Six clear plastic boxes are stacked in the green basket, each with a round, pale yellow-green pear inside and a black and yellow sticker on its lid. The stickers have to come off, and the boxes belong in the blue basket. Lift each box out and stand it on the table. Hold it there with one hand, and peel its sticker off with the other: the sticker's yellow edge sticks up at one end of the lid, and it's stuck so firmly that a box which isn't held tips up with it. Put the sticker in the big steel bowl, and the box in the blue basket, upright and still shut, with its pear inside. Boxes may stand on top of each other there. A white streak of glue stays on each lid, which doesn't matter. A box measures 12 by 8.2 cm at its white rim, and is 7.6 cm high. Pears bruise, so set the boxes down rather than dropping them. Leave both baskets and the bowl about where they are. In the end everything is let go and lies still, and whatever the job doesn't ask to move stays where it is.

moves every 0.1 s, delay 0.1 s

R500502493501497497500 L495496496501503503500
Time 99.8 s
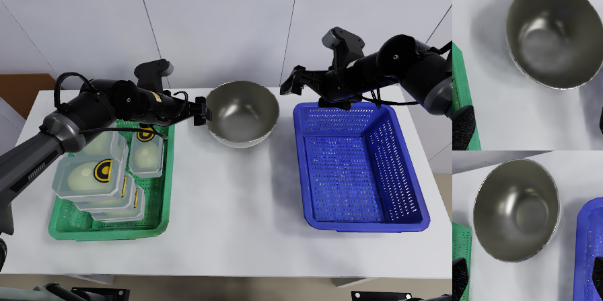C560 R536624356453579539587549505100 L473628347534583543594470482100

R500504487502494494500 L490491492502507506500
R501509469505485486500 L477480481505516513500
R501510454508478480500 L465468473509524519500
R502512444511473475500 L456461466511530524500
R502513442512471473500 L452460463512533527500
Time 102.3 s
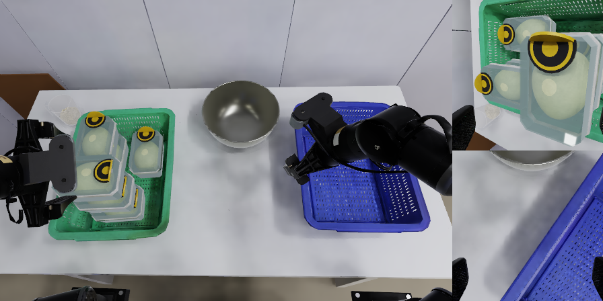C560 R536633323477591534583500556100 L424613310509584553505553415100

hold
L500504501495501500500
L500509502491501500500
L500517504487502501500
L500525505484502501500
L500536506480502501500
L501544506476501501500
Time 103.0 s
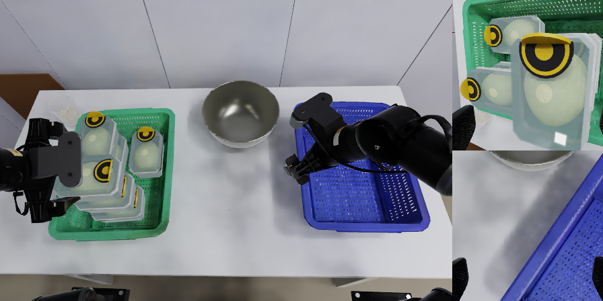C560 R536633323477591534583500556100 L424618311510590543503543410100

L501545504476500501500
L502544503477500501500
L501533501483500501500
L501523500490500501500
L500513499495500501500
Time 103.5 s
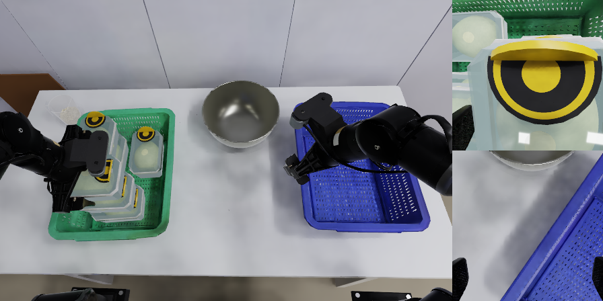C560 R536633323477591534583500556100 L425635314510598516503516401100

L499508499497500501500
L499504499497500501468
L499502498497500501468
L499501498497500501482
L499500498497500501490
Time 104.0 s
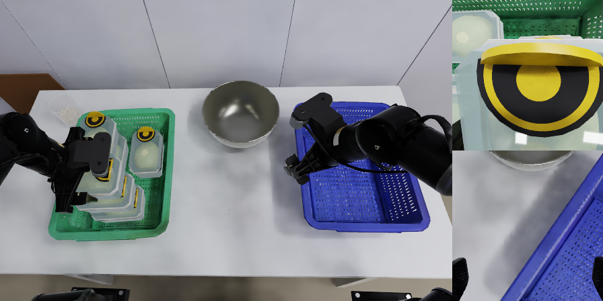C560 R536633323477591534583500556100 L426636314510598515503515401079

L498491499502500501490
L498483500506500501490
L499478500508500501490
L499475501509501501490
L499481501507500501490
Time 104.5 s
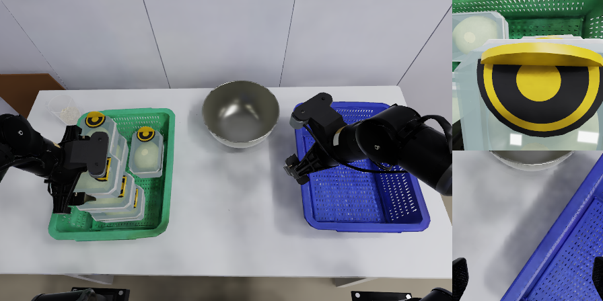C560 R536633323477591534583500556100 L426633313510598520503519402079

L499486502504500500490
L500491502
L500492502
L500492502
L500492502
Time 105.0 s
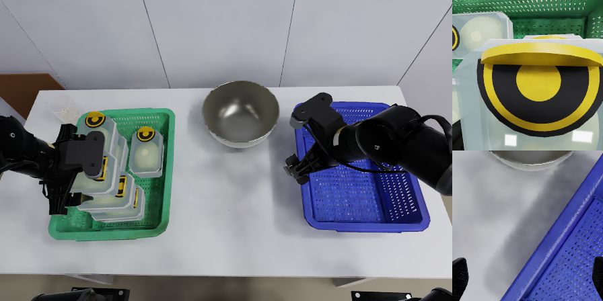C560 R536633323477591534583500556100 L425631313510597522503522403079

L500494502
L500496502
L500498501
hold
hold
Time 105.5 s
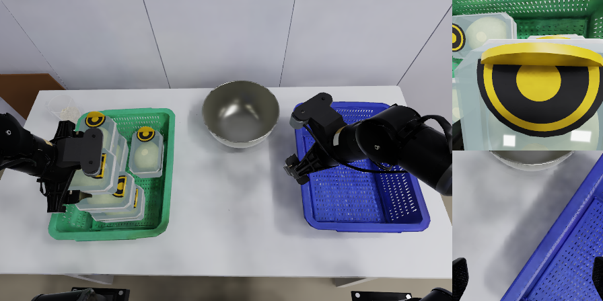C560 R536633323477591534583500556100 L425629314510597524503523403079

hold
L508499500500497500490
L516499500500493500490
L537497501499483499490
L553497502498475499490
L565495504500467498490
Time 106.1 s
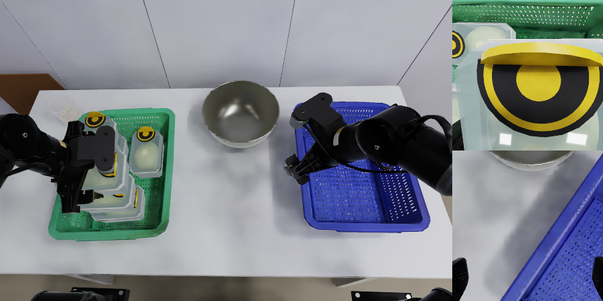C560 R536633323477591534583500556100 L436628313507597523515522404079

L570496505501464497490
L566498505502465496490
L560499505502468495490
L552509505500472497490
L546518505498475499490
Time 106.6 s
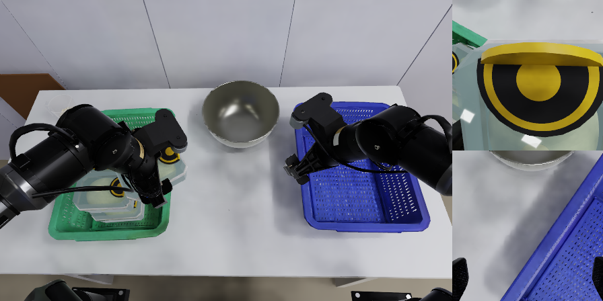C560 R536633323477591534583500556100 L463627313502597525556520420079

L546536504495476502490
L548549503493476504490
L550559503495476503490
L551562504498476501490
L551562505500476500490
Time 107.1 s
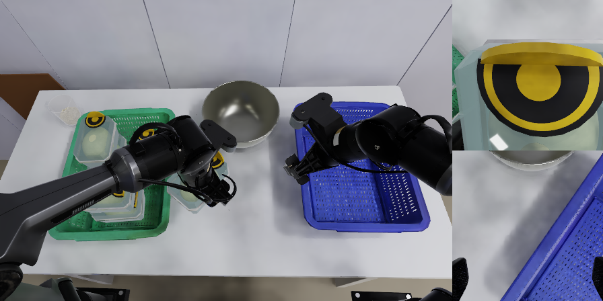C560 R536633323477591534583500556100 L480643312492598515577516438079

L551561505501477499490
L547557504501480499490
L542553503501482499490
L527546503501488500490
L516541502502493500490
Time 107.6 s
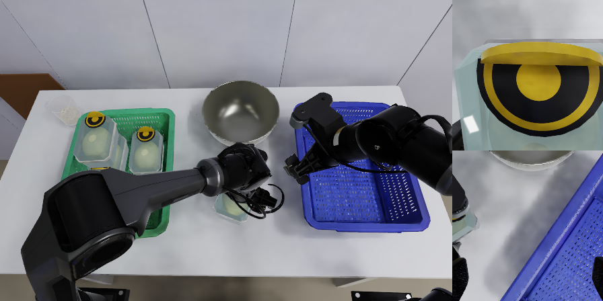C560 R536633323477591534583500556100 L499667313488599511592515464079

L507533501502497500490
L503526501
L500516501
L498511499
L497511498500502502522
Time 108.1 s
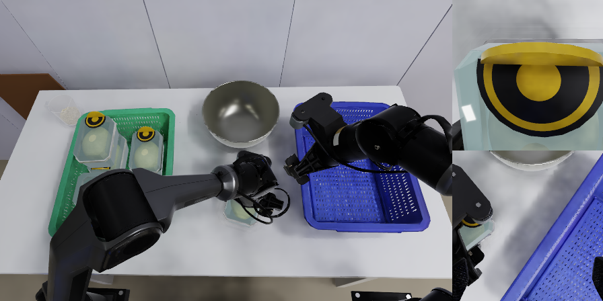C560 R536633323477591534583500556100 L503676314489599511594514470079

L496511498500502503522
L496511497500502503514
L495511497500502503500
L496509497
L496506497
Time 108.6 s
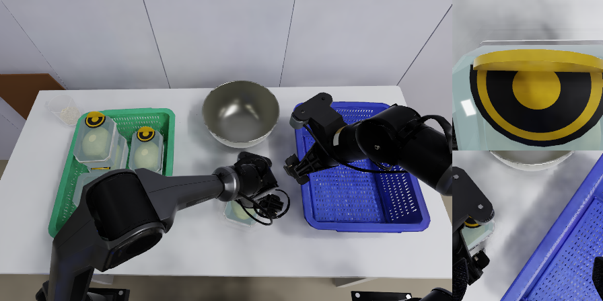C560 R536633323477591534583500556100 L503677314489599512594515469099

L497502496503500499500
L497498494507500496500
L498492489516501490500
L498485485524502485500
L500483485526503483500
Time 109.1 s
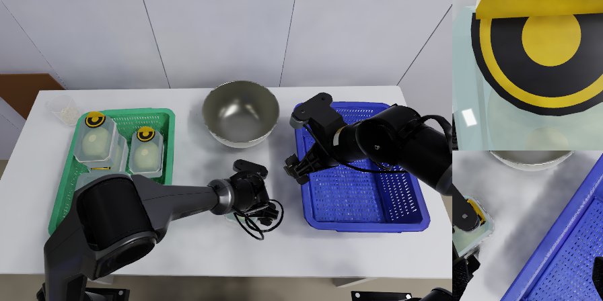C560 R536633323477591534583500556100 L500679311492597522594515469099

L503482487525503482500
R495503501497496501460 L504485492518502485500
R491507503495492503460 L503488495513500489500
R478516506489482508460 L503491499507500493469
R469524508483474512469 L502493501503499496469
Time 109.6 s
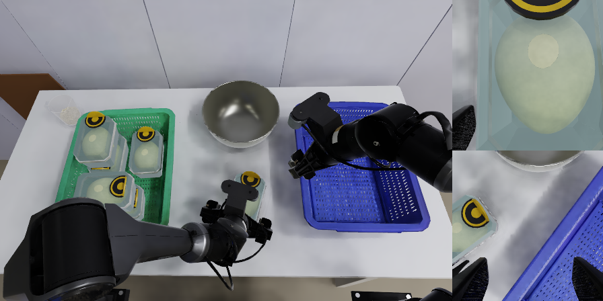C560 R534634324473592530579503561060 L500675306511587548594506468093

R461530509479468515482 L501493502502499498482
R457531507478464516494 L500494502501499498488
R461527505481467516500 L500497502501499499488
R466523504484470515500 L500501502501499499488
R476515501491478513500 L500503502
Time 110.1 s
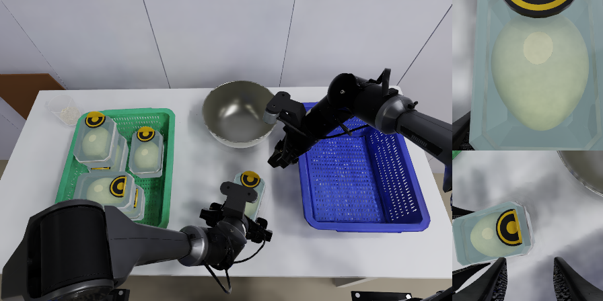C560 R520647330452587492546533583037 L500675305512586549594505468081

R483509499496485512500 L500505502
R491504498498492508500 L501505501
R495500498498495505500 L500504501
R497499498498497503500 L500504500
R498499497498498502500 L499504500
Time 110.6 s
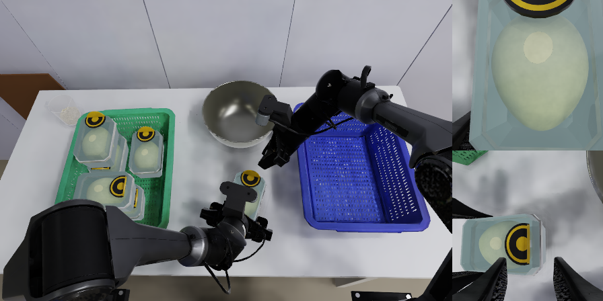C560 R515650331446582481528539587037 L501675306513586550595504468081

R498500497497499502500 L499504500
R499500497497499502500 L499504500
R499500498 L499504500
L500504500
L499504500
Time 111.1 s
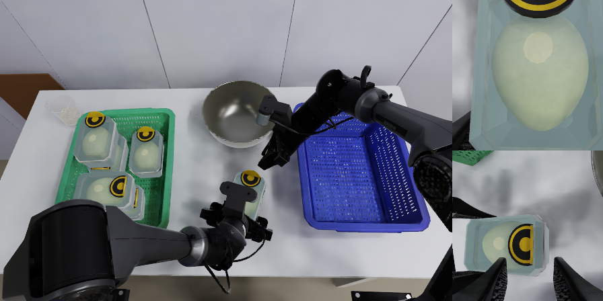C560 R515650330444580479527542587037 L501675306513586550595504468081

L499504500
L499504500
L499504500
R497505499499500498500 L499506499
R494510499497500497500 L499509499
R489519497495500496500 L499509499
R485526493494500495500 L499508499
